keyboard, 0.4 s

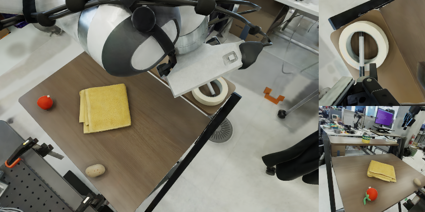R 83 415 294, 26 95 14, -89 30 -33, 50. Camera 710, 0 89 45, 100 0 0

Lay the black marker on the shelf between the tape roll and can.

> d12 f5 w7 i1 q2 x1
